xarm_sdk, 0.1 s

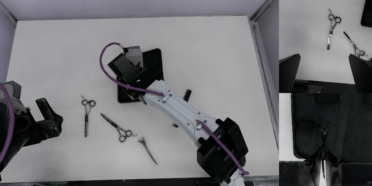R 400 19 60, 50 7 -86, 10 -99 -2, 5. L 234 268 235, 65 1 -76, 18 -97 14, 87. Camera 152 0 761, 29 0 -96, -2 -100 0
right.set_servo_cartesian([399.9, 19.2, 60.1, -178.8, -30.6, 5.2])
right.set_gripper_position(45)
left.set_servo_cartesian([234.3, 268.4, 235.1, 169.2, -39.7, 17.6])
left.set_gripper_position(850)

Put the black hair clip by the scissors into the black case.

right.set_servo_cartesian([415.8, 12.2, 49.0, -180.4, -32.1, 1.8])
right.set_gripper_position(0)
left.set_servo_cartesian([234.4, 268.4, 235.3, 169.2, -39.7, 17.6])
